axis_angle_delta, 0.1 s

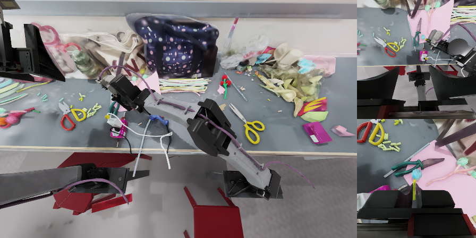R 346 273 53, 38 75 -55, 89 -45 0, 7. L 270 363 318, 49 -1 -87, 1 -100 1, 87. Camera 46 -14 549, 40 2 -92, 2 -100 -1

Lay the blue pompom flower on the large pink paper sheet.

right position: 0.0 -1.0 -3.2; rotation: -0.74 0.41 -0.53 3.9; gripper: 0.0
left position: 0.0 0.0 0.0
